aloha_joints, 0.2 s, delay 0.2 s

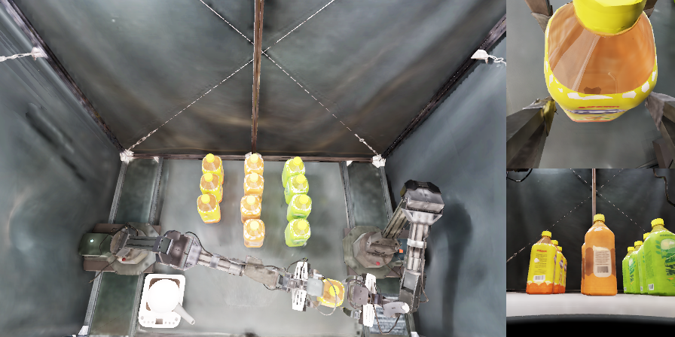R joints 82 -24 50 -41 73 110, -167 -309 167, 15 61 -78, 97 -22 2, 68. L joints -12 45 -33 10 23 -10, -153 -239 144, -14 -81 -57, 98 -18 2, 68. Camera -214 13 1251, 43 -1 -90, 1 -100 2
[-0.216, 0.794, -0.581, 0.167, 0.395, -0.174, 1.00, 1.438, -0.422, 0.866, -0.716, 1.278, 1.919, 0.99]

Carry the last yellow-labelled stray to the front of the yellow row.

[-0.178, 0.543, -0.224, -0.215, 0.307, 0.267, 0.76, 1.148, -0.366, 0.769, -0.750, 1.183, 1.787, 0.76]
